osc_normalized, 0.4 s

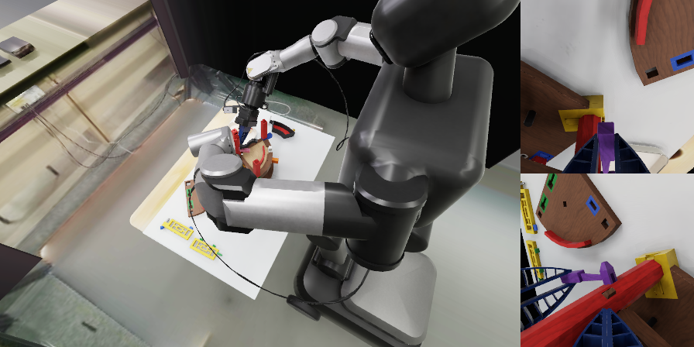R 460 -50 136, 1 68 -73, -4 -73 -68, 0. L 458 44 108, 12 -27 -96, 95 32 2, 11. Camera 104 436 910, 24 -45 -86, -88 -47 0

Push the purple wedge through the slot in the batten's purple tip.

[0.004, -0.003, -0.002, 0.000, 0.000, 0.000, 1.00, 0.013, -0.046, -0.002, 0.000, 0.000, 0.000, 1.00]
